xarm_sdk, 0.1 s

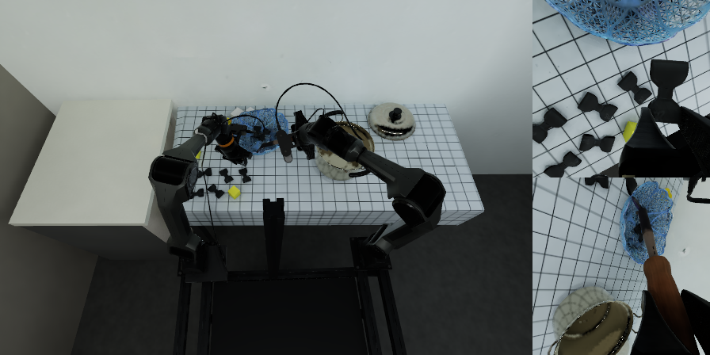R 317 -51 282, 53 21 -82, 77 27 57, 30. L 331 145 114, -1 -26 -96, -40 -88 24, 32. Camera -197 43 1008, 46 1 -89, -3 -100 -2
right.set_servo_cartesian([316.7, -51.1, 281.9, 144.9, -1.2, 110.0])
right.set_gripper_position(253)
left.set_servo_cartesian([331.5, 144.7, 113.9, 165.8, -5.7, -23.0])
left.set_gripper_position(272)

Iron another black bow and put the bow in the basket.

right.set_servo_cartesian([321.1, -32.4, 279.8, 143.5, -1.0, 110.3])
right.set_gripper_position(0)
left.set_servo_cartesian([332.6, 144.8, 116.6, 165.7, -6.2, -23.0])
left.set_gripper_position(0)
